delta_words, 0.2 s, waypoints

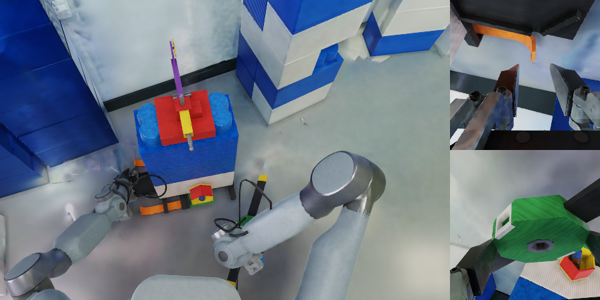R 97 1273 274, 18 91 36, -80 35 -48, 82. L -340 1496 558, 4 68 73, -94 27 -20, 30. Camera 1570, 2 92 40, 100 -2 0

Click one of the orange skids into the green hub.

R away 1 tipaway 0 close 12 L right 1 down 15 away 16 tipaway 0 close 1
